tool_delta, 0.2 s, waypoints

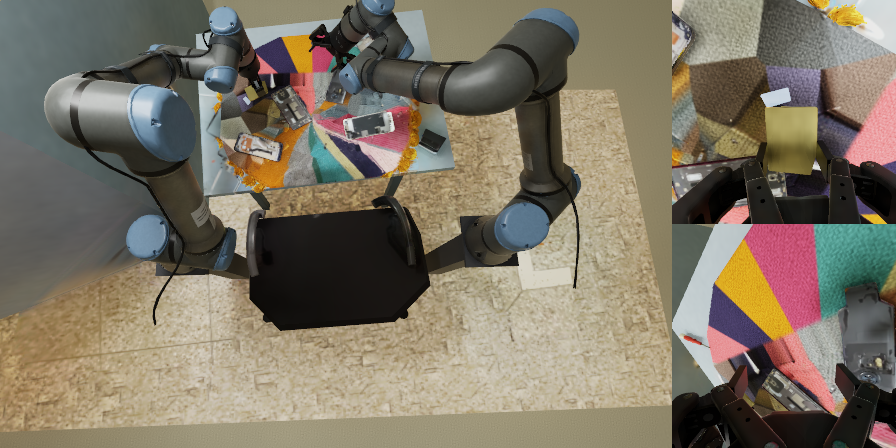R -59 1029 772, -54 84 7, 74 51 -44, 88. L -268 1067 699, 5 100 5, -44 -2 90, 51. Camera 1118, -1 98 22, 100 1 0

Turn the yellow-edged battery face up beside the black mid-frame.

R499493504505491505499 L487500491495488505490
